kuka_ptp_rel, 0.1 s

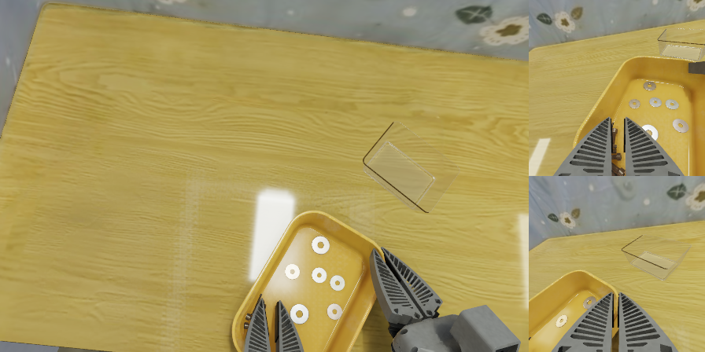R joints -124 2 -5 -157 5 -49 5, 376 -127 59, 81 22 -54, 12 -97 -23, 7. L joints 114 14 45 -155 4 62 41, 309 44 40, 76 -3 -65, -17 -97 -15, 19. Camera 341 87 655, 28 -7 -96, -5 -100 6

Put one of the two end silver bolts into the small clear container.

R: GRIP(2.0)
L: PTP_REL {A1 -0.09, A2 -0.43, A3 0.04, A4 0.16, A5 0.35, A6 0.26, A7 0.26}
L: GRIP(18.9)
